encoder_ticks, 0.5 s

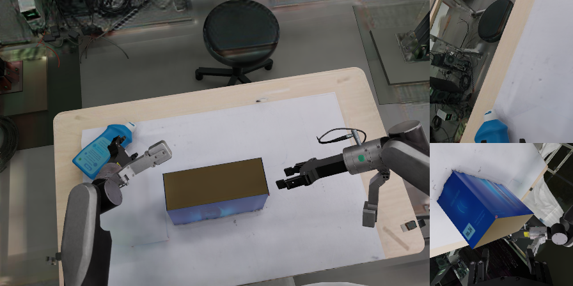R joints 68 73 -86 -102 -86 -44 -31, 367 -141 239, 5 80 -60, -56 53 64, 56. L joints -13 20 14 -87 46 23 -45, 548 229 94, 69 -15 -71, -70 -39 -60, 49. Camera 163 55 1057, 35 -6 -93, -16 -99 0
2825,2883,1071,886,1075,1544,1694,56,1895,2276,2208,1058,2569,2312,1532,49

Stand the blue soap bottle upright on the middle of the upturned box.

2855,2869,1093,869,1360,1450,1947,57,1725,2203,2252,1226,2610,2461,1460,49
